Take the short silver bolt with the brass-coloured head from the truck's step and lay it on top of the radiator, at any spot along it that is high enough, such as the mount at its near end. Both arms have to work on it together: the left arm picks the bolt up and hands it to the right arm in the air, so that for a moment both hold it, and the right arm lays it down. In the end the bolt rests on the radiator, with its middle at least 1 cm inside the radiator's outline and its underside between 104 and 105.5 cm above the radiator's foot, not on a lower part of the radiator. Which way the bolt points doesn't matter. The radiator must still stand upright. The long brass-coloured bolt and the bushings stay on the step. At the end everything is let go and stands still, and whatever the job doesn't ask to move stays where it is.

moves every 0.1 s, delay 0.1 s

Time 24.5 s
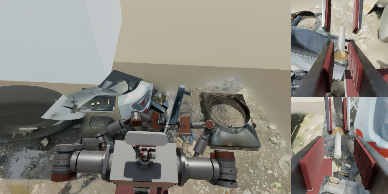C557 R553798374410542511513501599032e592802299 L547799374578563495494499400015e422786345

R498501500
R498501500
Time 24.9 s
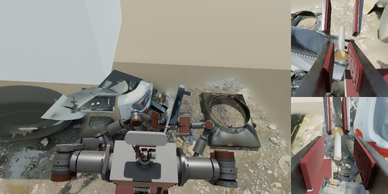C557 R552798374410542512513501599032e592802298 L547799374578563495494499400015e422786345

hold
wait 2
R499500500500500500469
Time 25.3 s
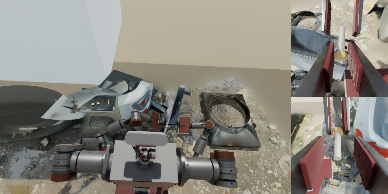C557 R552798374410542512513501599032e592802298 L547799374578563495494499400015e422786345

R499500500500500500469
R500500500500500500489
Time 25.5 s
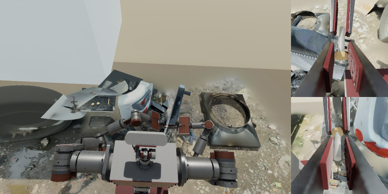C557 R552798374410542512513501599009e592802298 L547799374578563495494499400015e422786345

R500500500500500500494
R500500500500500500494
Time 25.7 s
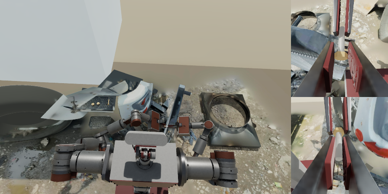C557 R552798374410542512513501599007e592802298 L547799374578563495494500400015e422786345

R500500500500500500494
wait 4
L500500500500500500526
L500500500500500500526
L500500500501500500514
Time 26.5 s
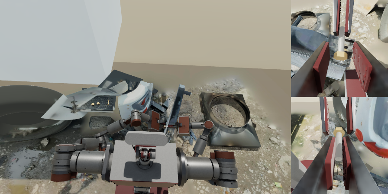C557 R552798374410542512513501599007e592802298 L547799374578563495494500400033e422786345

hold
hold
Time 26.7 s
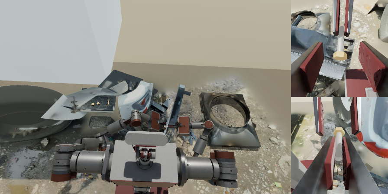C557 R552798374410542512513501599007e592802298 L547799374578563495494500400040e422786345

hold
R503502500500501500494 L498498501
R505504500500503500494 L495497501
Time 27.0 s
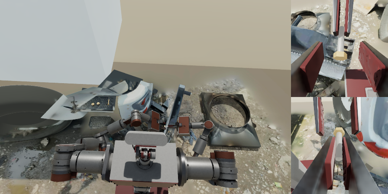C557 R552798374410542512513501599007e592802298 L547799374578563495494500400040e422786345

R508507500500504500494 L492495501
R510508500500504501494 L490493501e498503496
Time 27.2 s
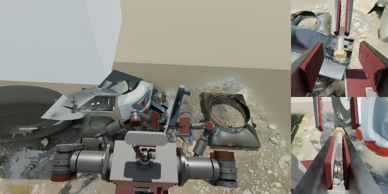C557 R553800374410542514516501599007e592802296 L546798374578563495494500400040e421787345

R506505499 L493496500e501504494
R506505499499503500494 L494496500
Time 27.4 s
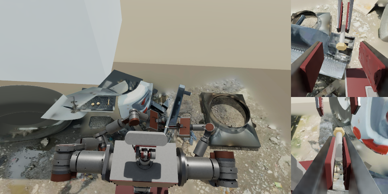C557 R555801373410541516518501598007e592802294 L544796374578563496494500400040e420787345

R509507500500505500494 L491493501
R509508500500505500494 L490492501
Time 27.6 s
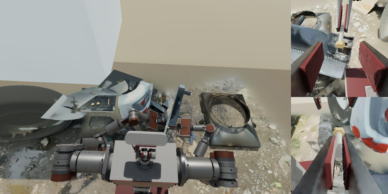C557 R556802373411541518521501598007e592802292 L542795374578563495494500400040e420787344

R508507500500504500494 L490491500
R507506500500503501494 L491490501
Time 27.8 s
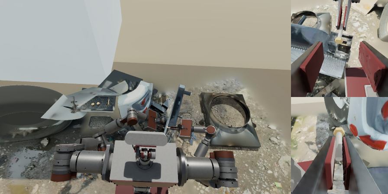C557 R558804373412541522524501597007e592803290 L540793374578563495494500400040e419787345

R506505499 L493490501
R504503499500501500494 L496494500
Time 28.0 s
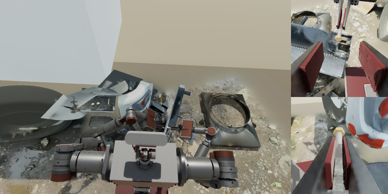C557 R560805373412541523526501597007e592803288 L538791374578563495494500400040e418787346

R503503500500502500494 L496494500
R504504500 L495492501
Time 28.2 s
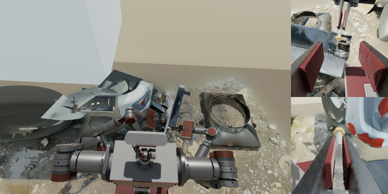C557 R560806373412541524527501596007e592803287 L538790374578563495494500400040e417786346

R504503500500501500494 L496493501
R503502500 L496494500
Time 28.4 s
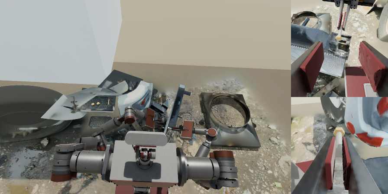C557 R561806373412541525528501596007e592803287 L537788375578563495494500400040e417786347

R503503500500502500494 L496494500
R502503500 L496494501
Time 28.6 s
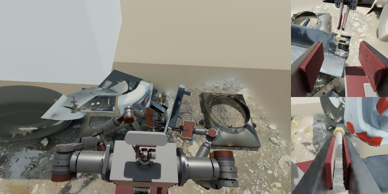C557 R562807373412541526529501596007e592803286 L536787375578563495494500400040e417785347

R502503499 L497495501
R503503500 L499497500
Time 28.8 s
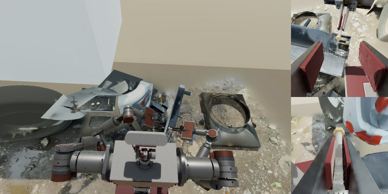C557 R562808373413541527530501595007e592803285 L535786375578563495494500400040e416785348

R503504500500501500494
R502503500
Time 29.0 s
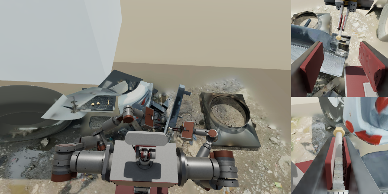C557 R563808373413541527530501595007e592803285 L535785375578563495494500400040e416785348

R502503500
R502503500
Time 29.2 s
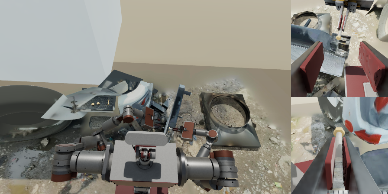C557 R563809373413541528531501595007e593803284 L535785375578563495494500400040e416785348

R502503500
R502503500
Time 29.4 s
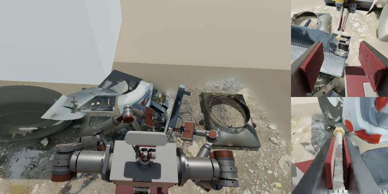C557 R564810373413541528531501595007e593803284 L535785375578563495494500400040e416785348

R501503500500501500494
R501503500
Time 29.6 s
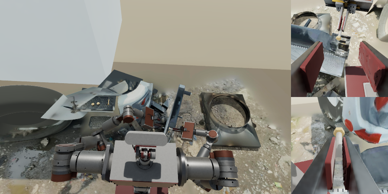C557 R564810373413541528531501595007e593803284 L535785375578563495494500400040e416785348

hold
R501501500
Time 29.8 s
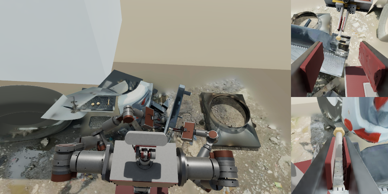C557 R564811373413541528532501595007e593803283 L535785375578563495494500400040e416785348

R501502500
hold
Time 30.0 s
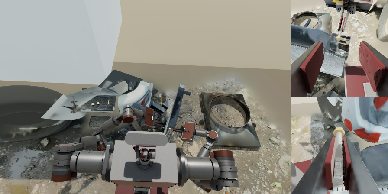C557 R564811373413541528532501595007e593803283 L535785375578563495494500400040e416785348

R501501500
R501502500
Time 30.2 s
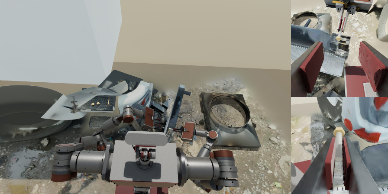C557 R564811373413541528532501595007e593803283 L535785375578563495494500400040e416785348

R501502500
R501502500
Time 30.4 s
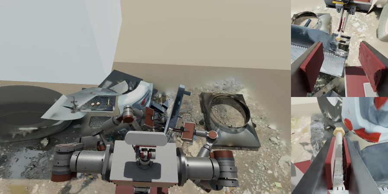C557 R565812373413541528532501595007e593803283 L535785375578563495494500400040e416785348

R501502499
R501502500
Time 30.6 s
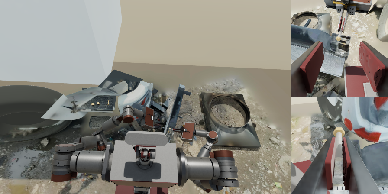C557 R565812373413541528532501595007e593803283 L535785375578563495494500400040e416785348

R501502500
R501502500
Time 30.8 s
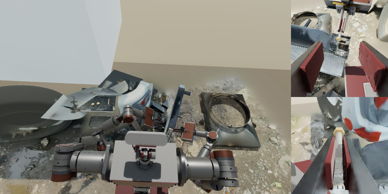C557 R565813373413541528532501595007e593803283 L535785375578563495494500400040e416785348

R500502500
hold
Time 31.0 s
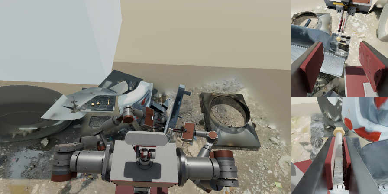C557 R565813373413541528532501595007e593803283 L535785375578563495494500400040e416785348

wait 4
R499500499
R498501499
R498501499
